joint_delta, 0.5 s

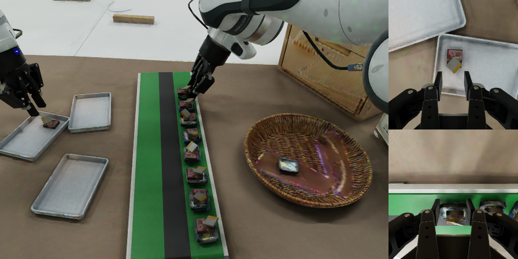R joints 7 50 16 -67 15 120 96, 712 -29 43, -4 43 -90, -100 -10 0, 42. L joints -20 18 21 -110 -24 121 113, 604 354 56, -2 -22 -98, -99 13 0, 34. Camera 6 -17 516, 75 -3 -66, -1 -100 3

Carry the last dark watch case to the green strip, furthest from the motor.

R508503492503503504503515 L512519496519489477550501
